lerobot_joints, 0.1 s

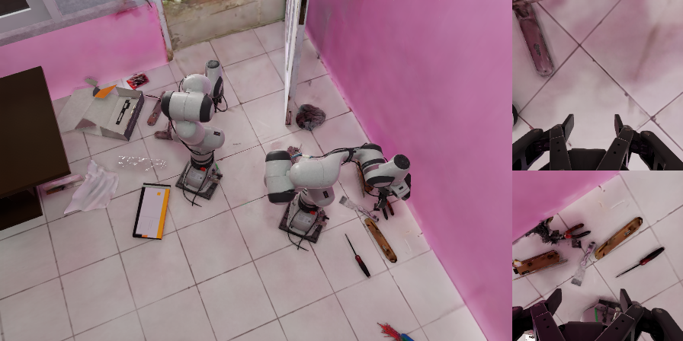R joints -47 -53 -26 -156 -21 105 19, 63 -592 313, -1 0 -100, -98 -21 1, 89. L joints 14 -24 -2 -167 -2 142 -78, 317 366 153, -2 0 -100, 100 2 -2, 66. Camera -909 -379 2214, 41 17 -90, 39 -92 1
{"right_j1.pos": -46.7, "right_j2.pos": -52.6, "right_j3.pos": -26.1, "right_j4.pos": -156.1, "right_j5.pos": -21.3, "right_j6.pos": 105.0, "right_j7.pos": 19.4, "right_grip.pos": 100, "left_j1.pos": 13.8, "left_j2.pos": -24.2, "left_j3.pos": -2.2, "left_j4.pos": -167.4, "left_j5.pos": -1.7, "left_j6.pos": 141.8, "left_j7.pos": -78.4, "left_grip.pos": 74}

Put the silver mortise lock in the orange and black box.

{"right_j1.pos": -46.7, "right_j2.pos": -52.6, "right_j3.pos": -26.1, "right_j4.pos": -156.1, "right_j5.pos": -21.3, "right_j6.pos": 105.0, "right_j7.pos": 19.4, "right_grip.pos": 100, "left_j1.pos": 8.5, "left_j2.pos": -24.3, "left_j3.pos": -4.8, "left_j4.pos": -166.9, "left_j5.pos": -3.9, "left_j6.pos": 142.4, "left_j7.pos": -76.2, "left_grip.pos": 74}
